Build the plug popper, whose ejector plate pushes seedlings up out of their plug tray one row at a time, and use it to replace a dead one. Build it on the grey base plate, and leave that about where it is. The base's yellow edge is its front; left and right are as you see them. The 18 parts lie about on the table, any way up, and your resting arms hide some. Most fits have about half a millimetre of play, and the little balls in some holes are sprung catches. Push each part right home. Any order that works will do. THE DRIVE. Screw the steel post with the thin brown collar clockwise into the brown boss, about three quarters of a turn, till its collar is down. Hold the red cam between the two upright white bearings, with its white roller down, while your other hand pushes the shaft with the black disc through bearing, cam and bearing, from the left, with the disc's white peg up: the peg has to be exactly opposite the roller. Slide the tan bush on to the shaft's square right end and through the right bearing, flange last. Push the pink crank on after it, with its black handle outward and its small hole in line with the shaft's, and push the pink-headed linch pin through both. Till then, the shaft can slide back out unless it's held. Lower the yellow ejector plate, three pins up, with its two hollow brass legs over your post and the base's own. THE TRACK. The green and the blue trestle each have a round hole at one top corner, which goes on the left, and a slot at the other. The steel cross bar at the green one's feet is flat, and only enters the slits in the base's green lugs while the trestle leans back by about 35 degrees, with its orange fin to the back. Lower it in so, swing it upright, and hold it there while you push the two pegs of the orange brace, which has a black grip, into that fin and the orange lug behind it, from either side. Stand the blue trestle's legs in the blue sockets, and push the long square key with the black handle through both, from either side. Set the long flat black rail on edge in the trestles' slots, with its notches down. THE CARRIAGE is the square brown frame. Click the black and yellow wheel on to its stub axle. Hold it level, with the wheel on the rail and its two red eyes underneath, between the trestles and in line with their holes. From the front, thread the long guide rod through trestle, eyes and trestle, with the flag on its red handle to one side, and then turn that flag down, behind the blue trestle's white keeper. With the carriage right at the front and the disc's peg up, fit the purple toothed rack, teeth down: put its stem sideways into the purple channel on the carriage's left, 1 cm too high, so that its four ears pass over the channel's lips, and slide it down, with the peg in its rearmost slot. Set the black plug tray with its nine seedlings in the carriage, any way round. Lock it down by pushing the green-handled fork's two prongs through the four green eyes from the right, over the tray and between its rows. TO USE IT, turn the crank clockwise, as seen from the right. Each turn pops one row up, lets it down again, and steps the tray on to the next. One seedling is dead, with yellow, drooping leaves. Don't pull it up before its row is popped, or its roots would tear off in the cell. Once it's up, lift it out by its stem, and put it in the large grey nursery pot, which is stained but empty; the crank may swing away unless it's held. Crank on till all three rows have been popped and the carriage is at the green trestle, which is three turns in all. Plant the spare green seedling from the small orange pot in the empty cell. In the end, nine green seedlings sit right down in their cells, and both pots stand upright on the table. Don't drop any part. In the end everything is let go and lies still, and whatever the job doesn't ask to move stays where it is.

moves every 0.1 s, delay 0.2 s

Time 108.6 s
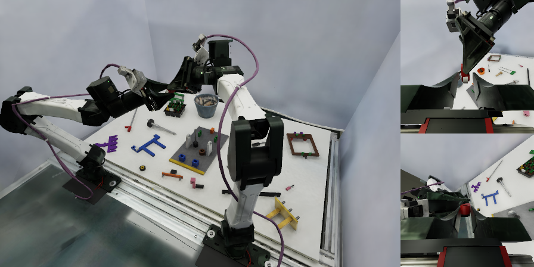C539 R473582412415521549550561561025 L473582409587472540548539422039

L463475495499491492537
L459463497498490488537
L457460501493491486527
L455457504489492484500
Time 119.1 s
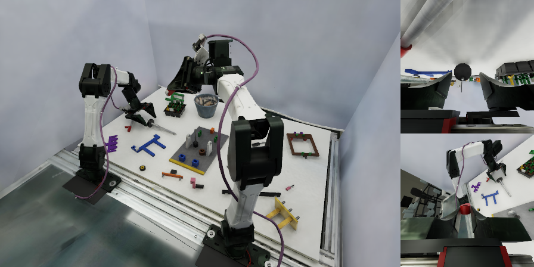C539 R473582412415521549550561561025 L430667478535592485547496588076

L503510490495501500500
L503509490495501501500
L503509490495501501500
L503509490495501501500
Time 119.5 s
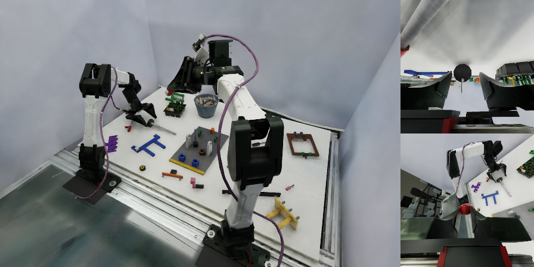C539 R473582412415521549550561561025 L431667478535592485547496588076

L503509490495501501500
L503509490495501501500
L502509490495501501500
L501506492496500500500
L500502495
L499499498
hold
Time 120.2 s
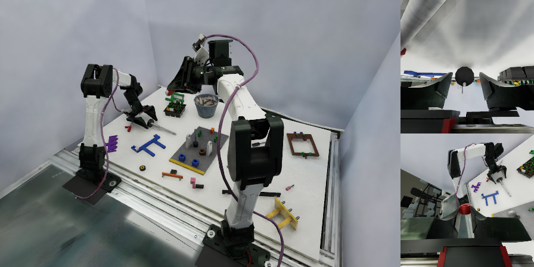C539 R473582412415521549550561561025 L432670476535592481548500588076

hold
hold
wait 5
L500499499500500501460
L500499500500500501460
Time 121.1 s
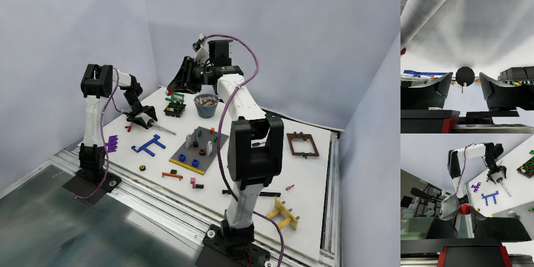C539 R473582412415521549550561561025 L432670475535592481548500588076

L500500500500500500460
L499500501500500500460
L499500501500500500460
L500500500500500500460
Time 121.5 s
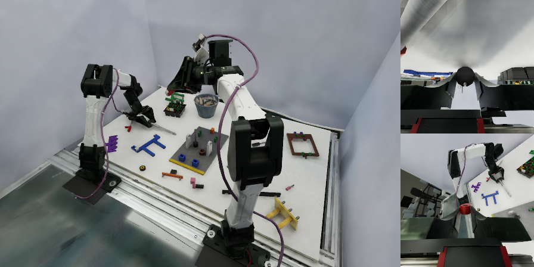C539 R473582412415521549550561561025 L432669475535592480548501588046

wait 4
R505514503501499494490 L503487499501500499490
R511528506502498488490 L506475498501499498490
R514537508502497485490 L508467498501498497490
R520546510502496482490 L513462492502498495490
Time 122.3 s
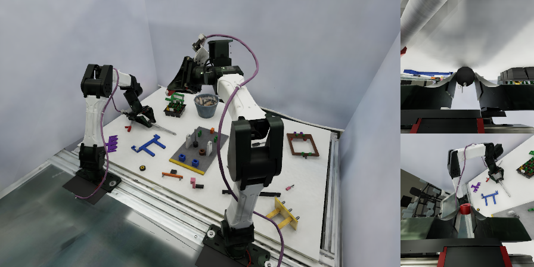C539 R473582412415522549551559562025 L432669475535591480547501588046

R523553511501495480490 L518457486503499493490
R524553510500495480490 L520457481504500492490
R526553505500493479490 L521464473503500492490
R528552502500492478490 L521474471502500492490
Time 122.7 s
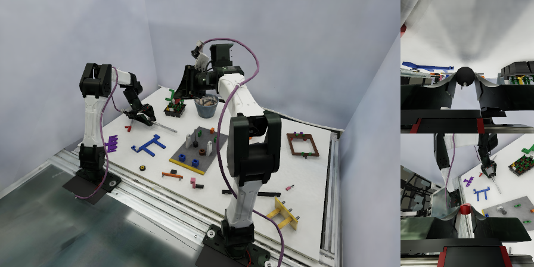C539 R477593413417532546556548567025 L434664472537590479546502589046

R527547500500492480490 L519481474503500493490
R529548497499490479490 L520487478503500493490
R530550495499488479490 L519492480503499494490
R525540495498490483490 L515493487504499495490
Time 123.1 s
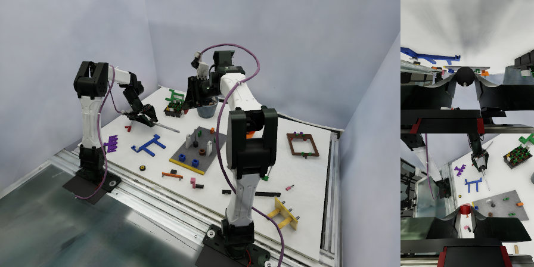C539 R484604414421546541559536572025 L439659462541588476547503588046

R525543498498489484490 L516492490504500496490
R525544501498487485490 L517489494506502496490
R522548510498488487490 L514489496505501496490
R520552516497489488490 L510490496503501497490
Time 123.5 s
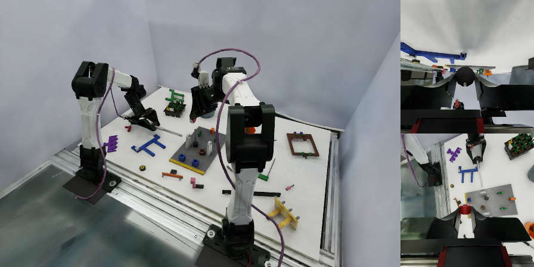C539 R491614414425557534556526579025 L442661456542587473547505588046

R514547515496492491490 L506491499502500497490
R507543518497493493490 L504491501503500497490
R502540521498495495490 L504491501503500497490
R498539524498496497490 L504491501503500497490
